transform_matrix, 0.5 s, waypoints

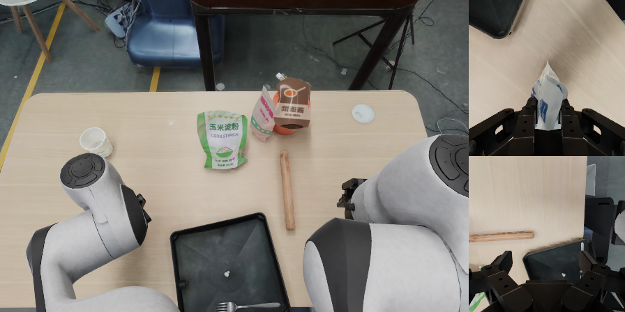R 335 -245 320, 0 -1 -100, -100 -3 0, 85. L 351 246 118, -8 11 -99, -71 69 14, 21. Camera 230 -49 882, 39 4 -92, 7 -100 -1
right matrix: 0.031 -1.000 -0.002 0.335 -1.000 -0.031 -0.007 -0.245 0.007 0.002 -1.000 0.320; gripper: 0.085
left matrix: -0.698 -0.711 -0.078 0.351 -0.715 0.690 0.114 0.246 -0.027 0.136 -0.990 0.118; gripper: 0.021

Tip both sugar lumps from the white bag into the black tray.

left matrix: -0.698 -0.712 -0.075 0.352 -0.716 0.689 0.117 0.250 -0.032 0.135 -0.990 0.117; gripper: 0.024
